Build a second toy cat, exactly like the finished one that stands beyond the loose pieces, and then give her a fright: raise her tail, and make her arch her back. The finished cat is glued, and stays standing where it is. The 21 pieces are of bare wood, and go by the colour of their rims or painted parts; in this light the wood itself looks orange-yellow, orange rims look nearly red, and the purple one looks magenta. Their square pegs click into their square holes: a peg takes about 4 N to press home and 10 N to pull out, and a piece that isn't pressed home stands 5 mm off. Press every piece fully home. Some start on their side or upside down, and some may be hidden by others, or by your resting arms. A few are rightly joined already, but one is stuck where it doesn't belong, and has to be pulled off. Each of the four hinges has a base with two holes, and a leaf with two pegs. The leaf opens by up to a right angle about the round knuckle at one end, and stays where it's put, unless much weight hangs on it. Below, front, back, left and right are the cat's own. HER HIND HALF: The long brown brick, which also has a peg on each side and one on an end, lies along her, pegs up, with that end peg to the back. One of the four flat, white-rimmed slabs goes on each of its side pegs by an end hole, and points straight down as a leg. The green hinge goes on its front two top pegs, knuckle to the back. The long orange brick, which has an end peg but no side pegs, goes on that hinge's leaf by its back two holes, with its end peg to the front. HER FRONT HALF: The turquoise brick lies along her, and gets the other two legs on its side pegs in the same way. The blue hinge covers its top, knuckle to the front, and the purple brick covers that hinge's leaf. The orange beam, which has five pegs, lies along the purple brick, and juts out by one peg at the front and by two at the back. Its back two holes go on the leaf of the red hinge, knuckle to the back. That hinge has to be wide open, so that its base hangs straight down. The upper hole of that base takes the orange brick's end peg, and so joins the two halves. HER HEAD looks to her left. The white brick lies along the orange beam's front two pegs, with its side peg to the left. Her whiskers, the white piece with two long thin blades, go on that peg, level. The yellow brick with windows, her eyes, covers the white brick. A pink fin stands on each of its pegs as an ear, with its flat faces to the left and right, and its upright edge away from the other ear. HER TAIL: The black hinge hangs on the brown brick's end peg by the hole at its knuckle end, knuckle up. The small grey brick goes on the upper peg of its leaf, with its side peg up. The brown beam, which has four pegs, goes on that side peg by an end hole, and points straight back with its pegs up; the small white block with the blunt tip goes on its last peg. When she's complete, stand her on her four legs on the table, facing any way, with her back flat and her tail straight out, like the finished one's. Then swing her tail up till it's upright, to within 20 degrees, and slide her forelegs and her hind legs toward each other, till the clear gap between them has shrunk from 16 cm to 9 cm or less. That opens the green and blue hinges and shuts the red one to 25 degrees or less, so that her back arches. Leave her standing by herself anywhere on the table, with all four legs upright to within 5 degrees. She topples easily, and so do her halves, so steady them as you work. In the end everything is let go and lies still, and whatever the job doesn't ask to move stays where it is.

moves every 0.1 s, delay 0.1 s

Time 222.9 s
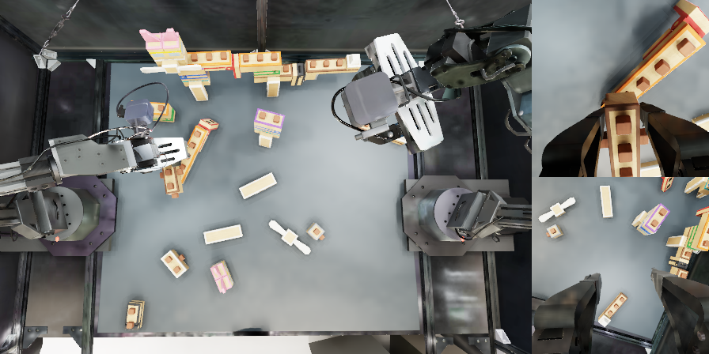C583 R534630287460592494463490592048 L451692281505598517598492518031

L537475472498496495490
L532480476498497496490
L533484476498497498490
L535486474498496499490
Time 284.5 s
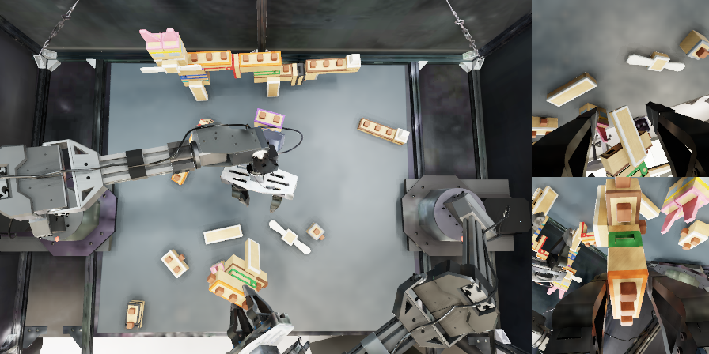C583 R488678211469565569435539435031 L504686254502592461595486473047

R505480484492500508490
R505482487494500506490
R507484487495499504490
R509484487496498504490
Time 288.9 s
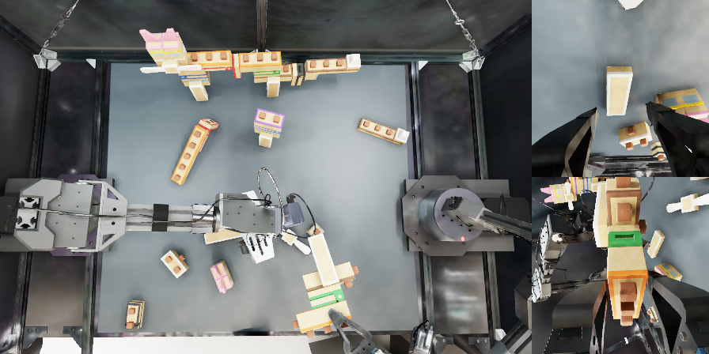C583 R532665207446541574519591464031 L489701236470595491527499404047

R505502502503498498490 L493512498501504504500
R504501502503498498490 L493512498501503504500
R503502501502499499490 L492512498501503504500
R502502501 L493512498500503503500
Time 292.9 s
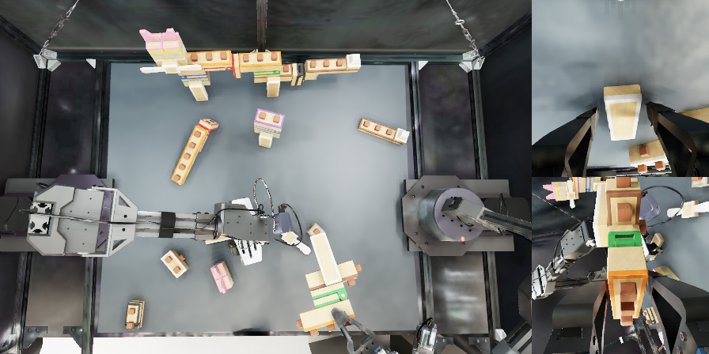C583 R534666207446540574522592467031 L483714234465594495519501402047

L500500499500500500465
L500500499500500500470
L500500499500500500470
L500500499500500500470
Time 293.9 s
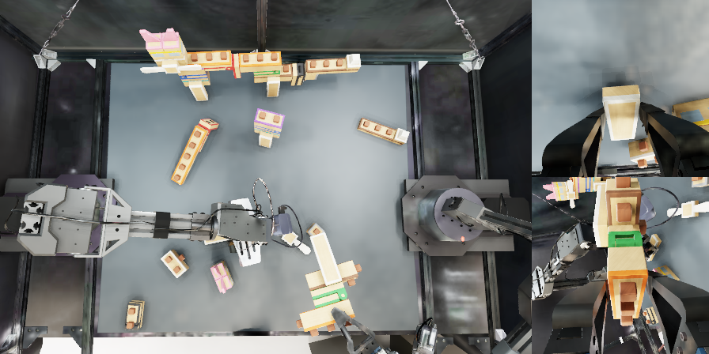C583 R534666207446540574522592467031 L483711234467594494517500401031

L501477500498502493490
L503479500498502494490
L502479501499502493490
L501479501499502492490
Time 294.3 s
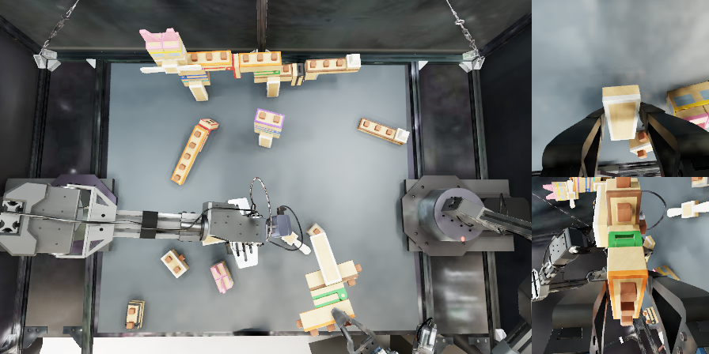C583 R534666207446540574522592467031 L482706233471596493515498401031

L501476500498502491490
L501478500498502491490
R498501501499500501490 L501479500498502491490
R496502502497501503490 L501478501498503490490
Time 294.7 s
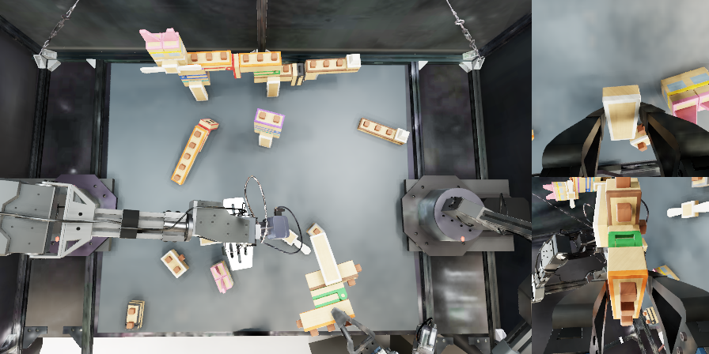C583 R534666207445540574522592467031 L482700233479598492512495401031

R495502503495502504490 L500478501498503490490
R494502504495502505490 L500478501498503490490
R493502504495503505490 L499479500498503489490
R493502504494503505490 L498479501498503488490
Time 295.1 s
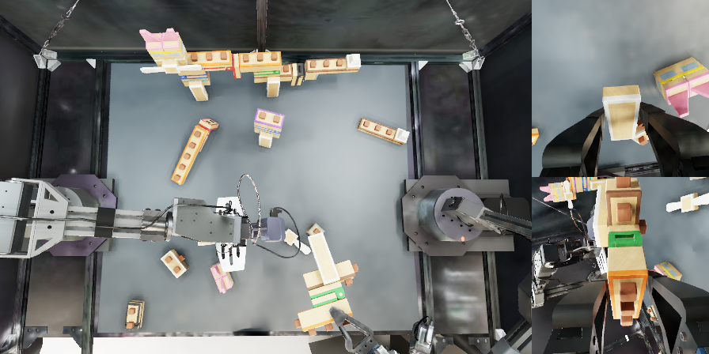C583 R533666207445541573517591462031 L481694233489599491508492401031

R492502505494503505490 L499478501498503488490
R492502505494502505490 L499480501498502489490
R492503505494503506490 L499480501498502489490
R492503505492504507490 L498481501499503488490
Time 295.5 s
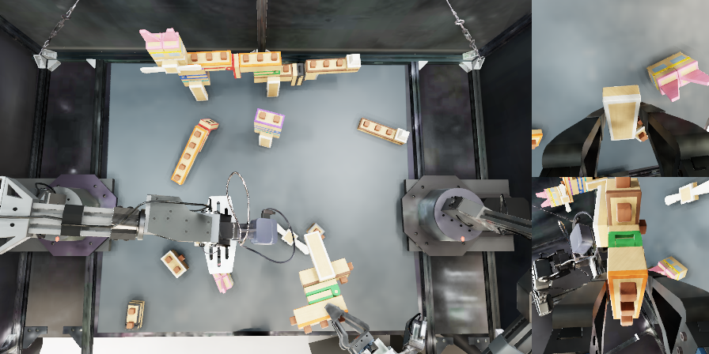C583 R530667208444543571511589455031 L479687233501599489503489401031

R491503505492504507490 L498481501499503488490
R493503504494503505490 L499485501499503490490
R491503506492504507490 L499486500499503489490
R488505508488505510490 L498484500499503487490
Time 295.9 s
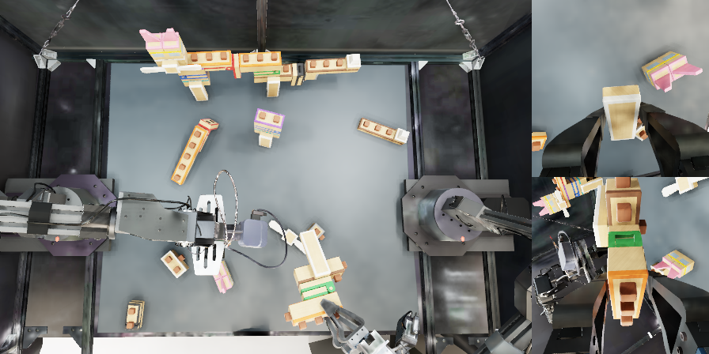C583 R528668209444544570502585448031 L477682233512598488498488401031

R490504507491504508490 L500487501499502490490
R489504508490505508490 L502490501500502491490
R487505508488506510490 L502494500500502491490
R490503507491505508490 L502495500500502493490
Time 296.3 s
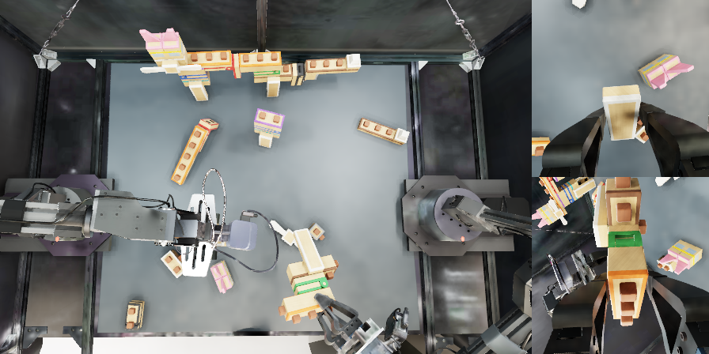C583 R524670211443547567490577437031 L476679233523596487493488401031

R489503508490505509490 L504497499500502494490
R488504508487506511490 L506499500500502494490
R490503507490505508490 L506499500500501495490
R490504509490506508490 L504498500499500496490
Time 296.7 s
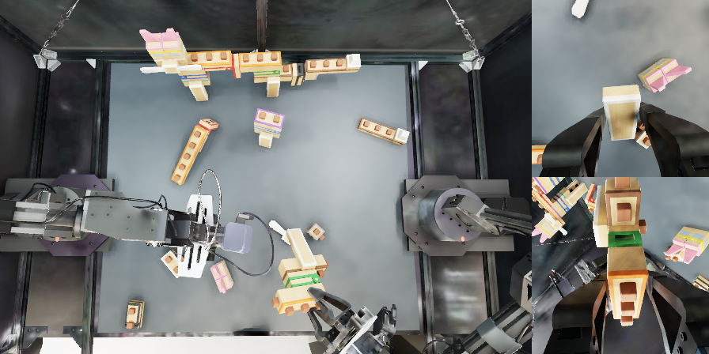C583 R520671212442549565477566429031 L476678233528595486490489401031

R488504509487507510490 L503498500
R486505510484508512490 L502498501
R486505511484509513490 L502499502
R487505511484509513490 L502498502
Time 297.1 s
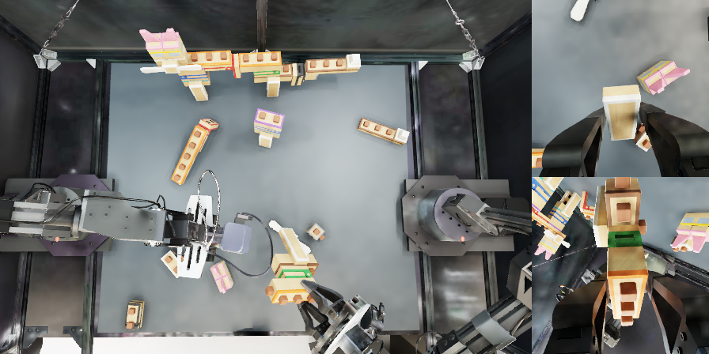C583 R517673214441551562465553423031 L476678232530594485490488401031

R487505510484509512490 L502499501
R487505510483509512490
R487505511483509512490
R488505511483509512490
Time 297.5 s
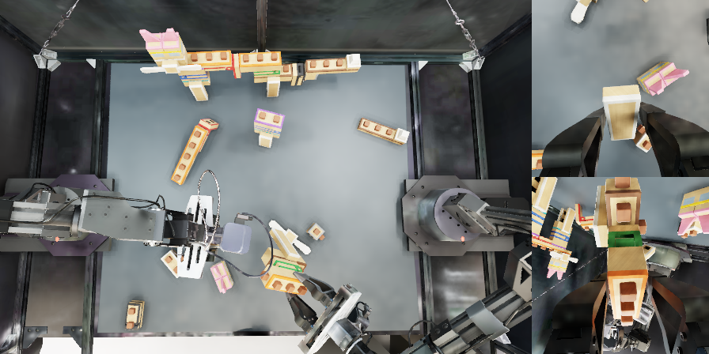C583 R512674218439555558448528419031 L477678232531594485490488401031

R488505511483509512490
R488505511483510512490
R488504511483510512490
R489504511483510512490
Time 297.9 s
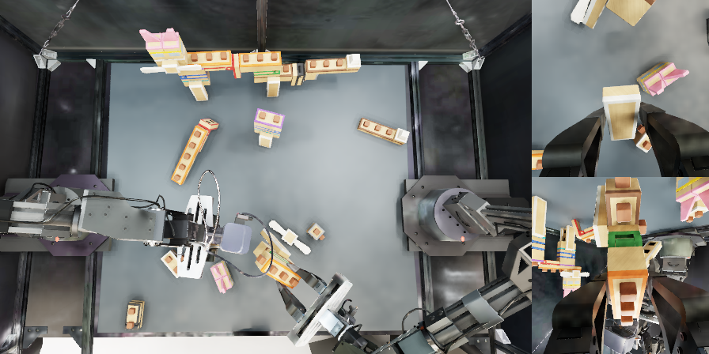C583 R507676221438557554436503423031 L477678232531594485490488401031

R489504510483510512490
R489503510482510511490
R490504510482510511490
R491503510482510511490
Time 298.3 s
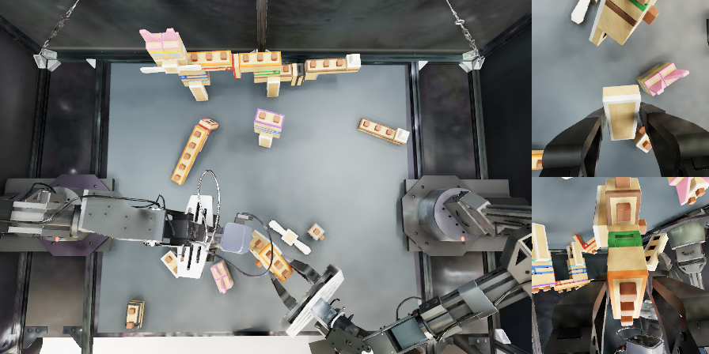C583 R504677225436559550428479433031 L477678232531594485490488401031

R491504510482511511490
R491503509482511511490
R491503511482511511490
R491502510482511511490
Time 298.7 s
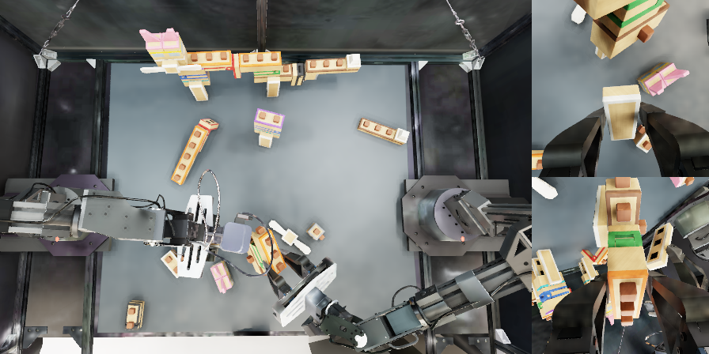C583 R501678228435560546425457450031 L477678232531594485490488401031

R492502510483510510490
R494501506487507507490
R494501505488506506490
R494501505487507507490
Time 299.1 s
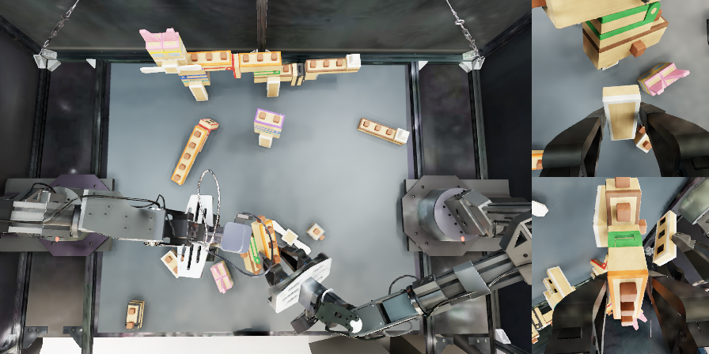C583 R499679232434561543425443466031 L477678232531594485490488401031

R495501506487508507490
R495501506488507507490
R496501505488507506490
R496500505489507506490
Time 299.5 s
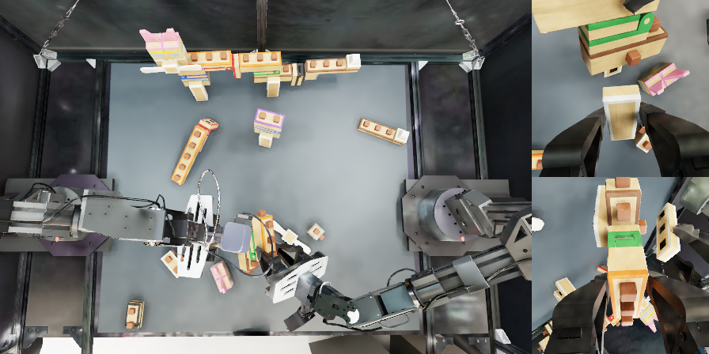C583 R497679234433562541427434480031 L477678232531594485490488401031

R496500504490506505490
R496500503491505504490
R497500503491505504490
R497500503491505505490
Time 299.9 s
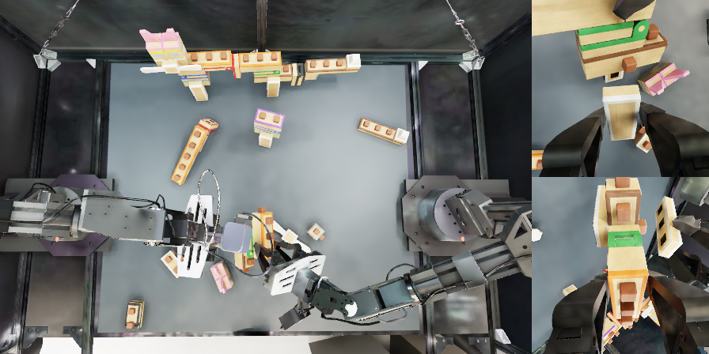C583 R496680235432562539430430490031 L477678232531594485490488401031

R497500503491505505490
R497499503492504504490
R497500503492504503490
R497500503492505504490
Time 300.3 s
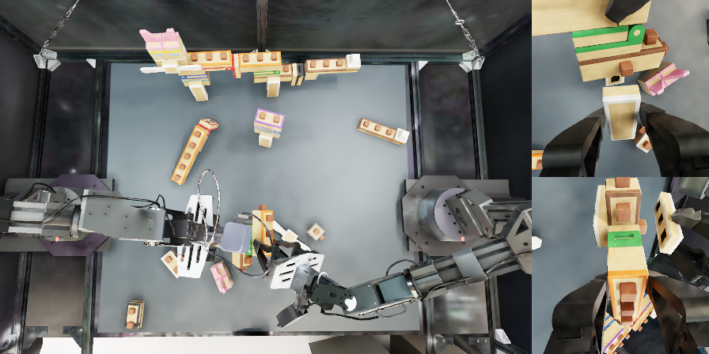C583 R496680236431562537432427498031 L477678232531594485490488401031

R497500503491506504490
R497500503491505504490
R498499502493504503490
R498499502493504503490
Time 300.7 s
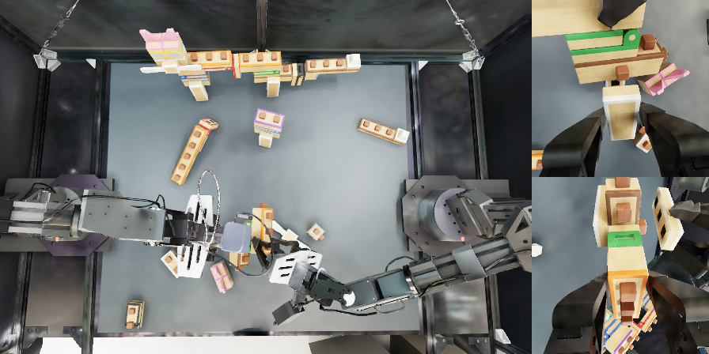C583 R495680238431563536435425506031 L477678232531594485490488401031

R498500502492505504490
R497500503491505504490
R497499502493504504490
R497498502495503503490
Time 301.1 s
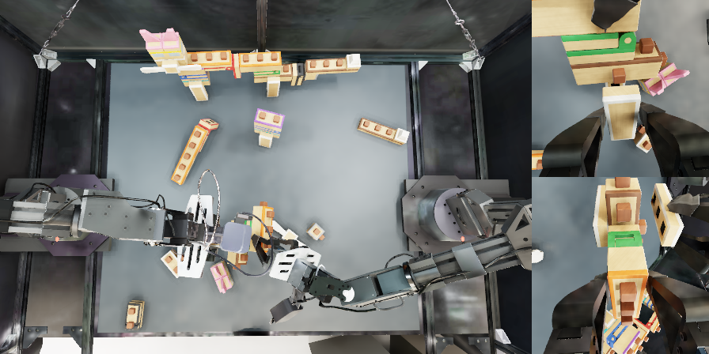C583 R495681239431563535437423513031 L477678232531594485490488401031

R498499500496502502490
R499499500497501501490
R498498500497502501490
R499498500497502501490
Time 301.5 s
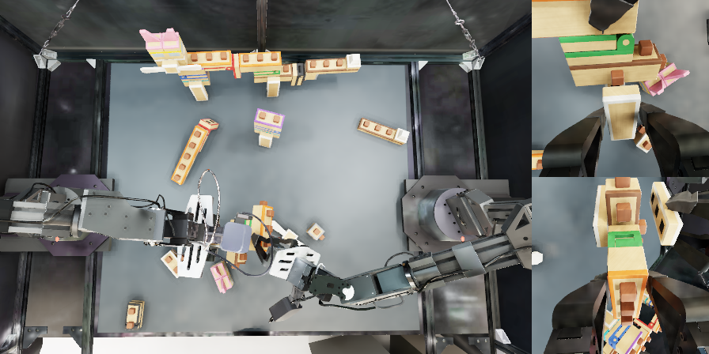C583 R495681239430563535438423515031 L477678232531594485490488401031

R499498500497501501490
R498498499
R498498499
hold
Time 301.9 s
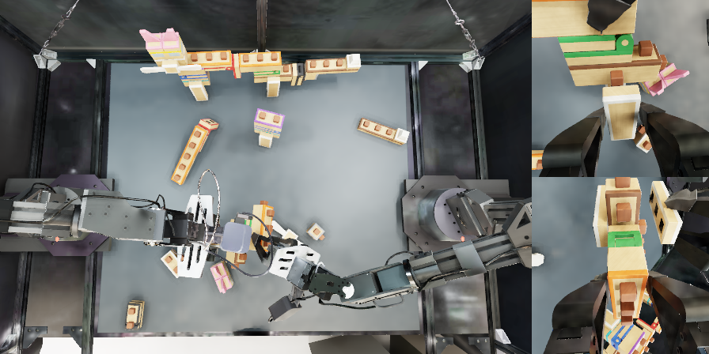C583 R495681239430563534438423517031 L477678232531594485490488401031

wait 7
L500501501502501500490
L500502501503502500490
L502503500
L504505498
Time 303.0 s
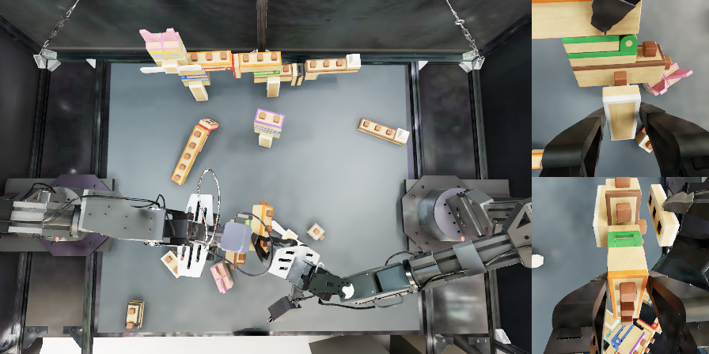C583 R494680239430563534439423518031 L477678233531594487489490401031

L505507498
L505508497
L503506497
L502504497
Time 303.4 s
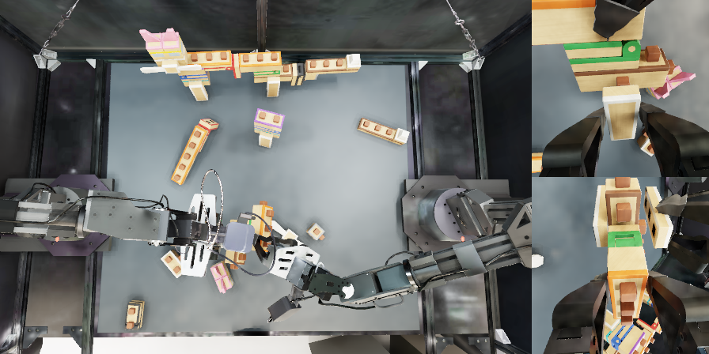C583 R494680239430563534439423518031 L478679233531594487489490401031

L501503497
L500503497
L500503498
L500503498
L500503498
L500502499
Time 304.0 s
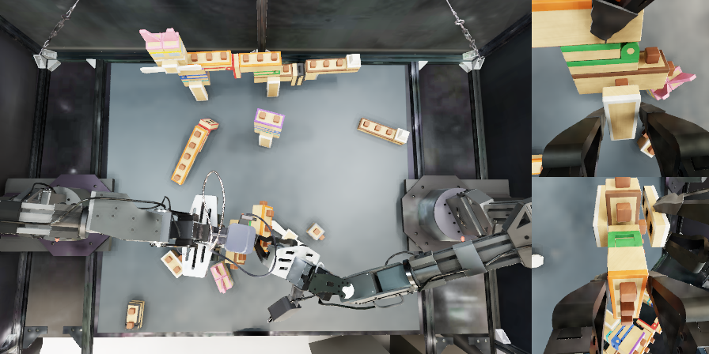C583 R494680239430563534439423518031 L478680233531594487489490401031

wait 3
L500501499
L501503498
L501504498
L502504499
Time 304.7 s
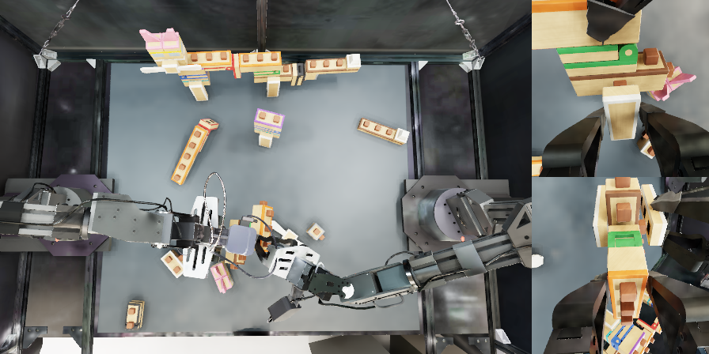C583 R494680239430563534439423518031 L479681232531594487488490401031

L502503500
L502503500
L502502500
hold
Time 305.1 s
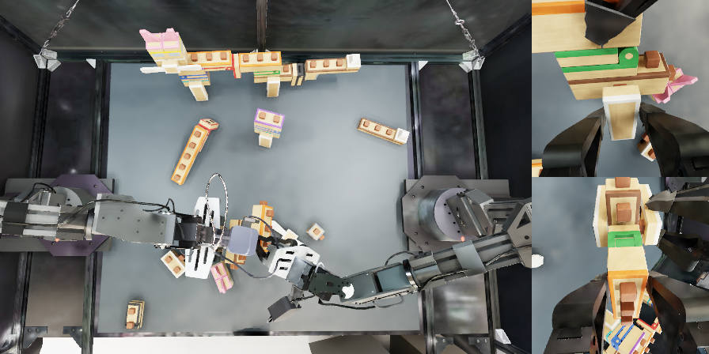C583 R494680239430563534439423518031 L479682232531594487488490401031

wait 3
L502501500
L503503500
R499498500 L504505499
R497497501 L504505499499500499490
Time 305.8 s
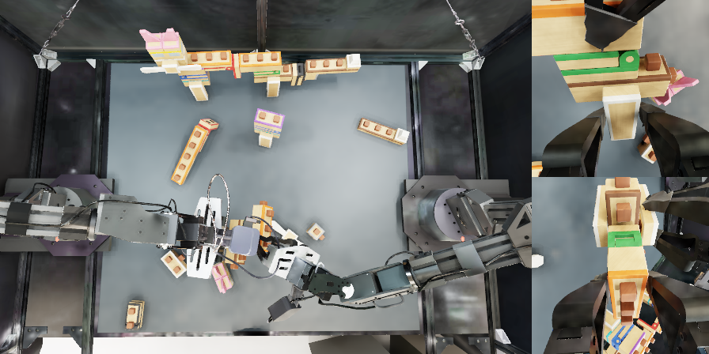C583 R495680239430563534439423518031 L480683232531594487488490401031

R495494501 L504505499
R493492502 L504504499
R492491503 L503504499
R492490503 L503504501501500499490
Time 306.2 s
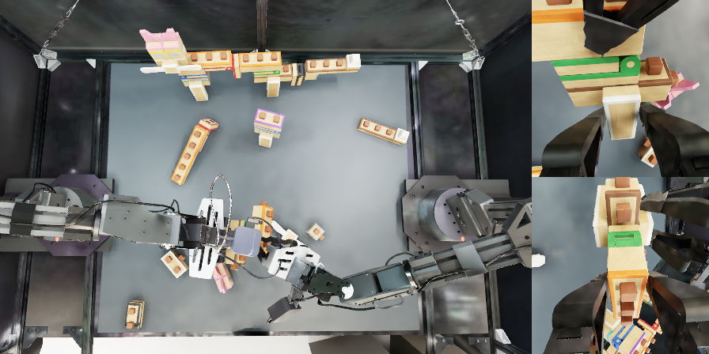C583 R495680239431564534438424518031 L481684231531594487488490401031

R492491503 L502504501
R492491504 L502504501
R492491504501500503490 L502503501
R492491504501500503490 L502503501
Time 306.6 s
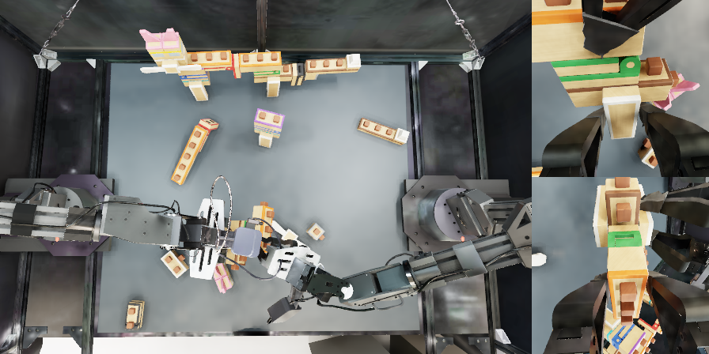C583 R495680239432565534437425518031 L481684231531594487487491401031

R492491504501500503490 L502503501
R491491503501500503490 L502503501
R491491503501500503490 L502503501
R492492503501500503490 L501503501
R492491504501500503490 L502502501
R492491504501500503490 L502502500
R491491504501500503490 L502502500
R492491504501500503490 L502502500
R492492504501500503490 L502502501
R491491504501500503490 L502502501
R492492503501500503490 L501502501
R494494503501500503490
R494494503501500503490 L500501501
R495495503500500503490
R496496503500500503490
R497497503 L500500502
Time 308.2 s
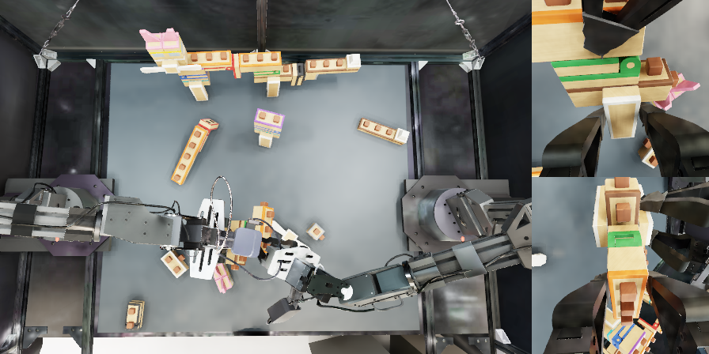C583 R495680239432565534437424518031 L481684231531594487487491401031

R497498503
R498499502 L499499501
R499499502
R500500502 L499498501
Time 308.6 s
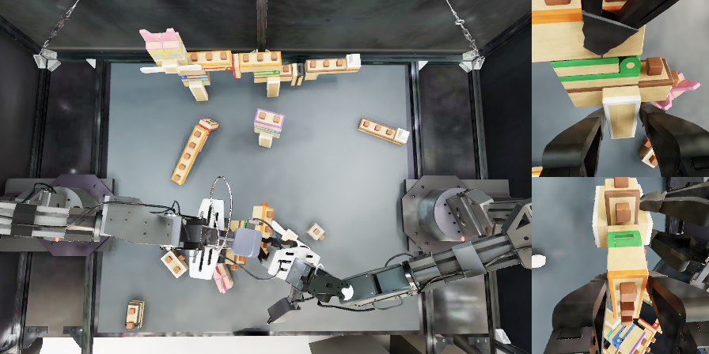C583 R495680239431564534438424518031 L481684231531594487487491401031

R501501502 L499498502
L499498502
L499498502
L499498501
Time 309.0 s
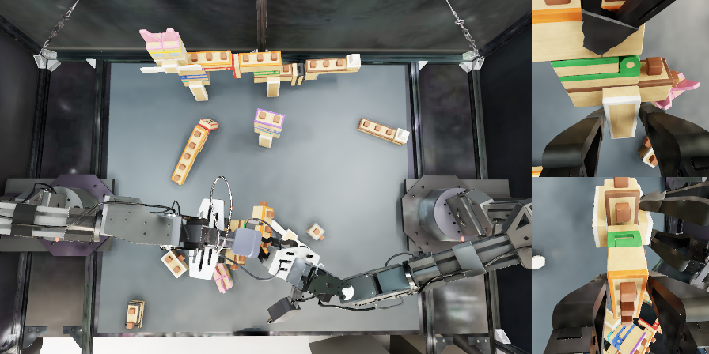C583 R495680239430563534439423518031 L481684231531594487487491401031

L499499501
R501501502
hold
hold
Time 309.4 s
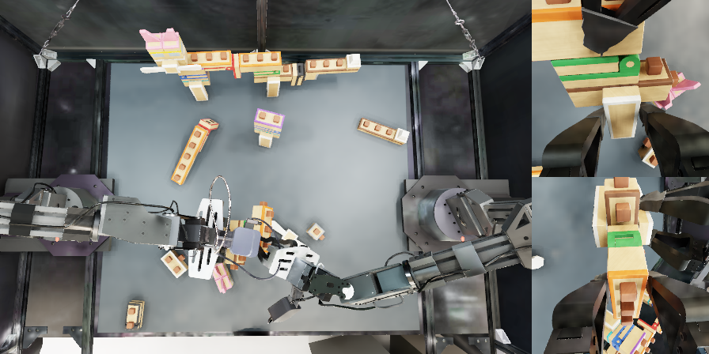C583 R494680239430563534439423518031 L481684231532594487488491401031

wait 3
L500500500499500500519
L500500501500500500519
L500500501500500500516
L499502501
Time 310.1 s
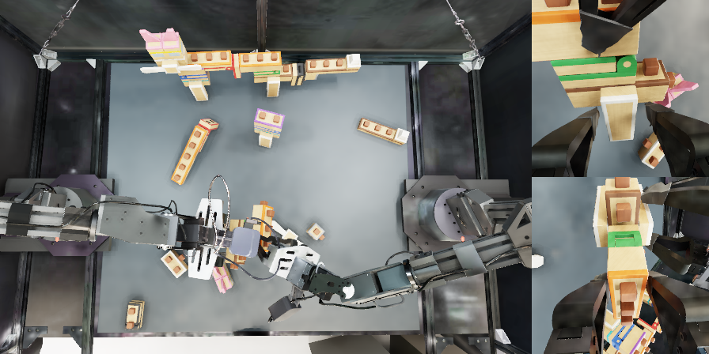C583 R495680239430563534439423518031 L481683231533593487488491401047

L499502500
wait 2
L496494502
L494486503
L491481506501502500500
